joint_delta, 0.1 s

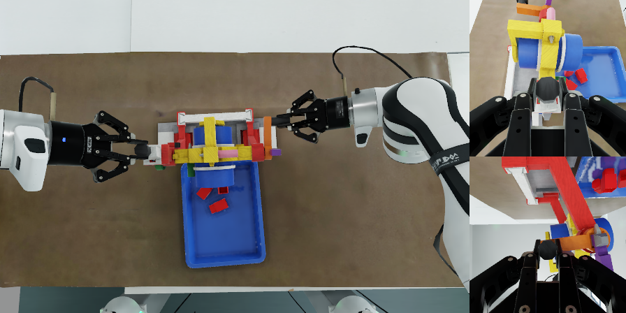R joints 6 20 -1 -101 70 107 64, 628 -121 206, -2 90 -44, -100 -2 1, 22. L joints -37 -7 26 -110 -44 106 93, 537 200 329, 2 -71 -71, -100 -4 1, 29. Camera 459 2 858, 12 0 -99, -1 -100 0

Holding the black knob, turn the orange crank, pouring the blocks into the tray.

R498538506492520503442478 L500500500500500500500471
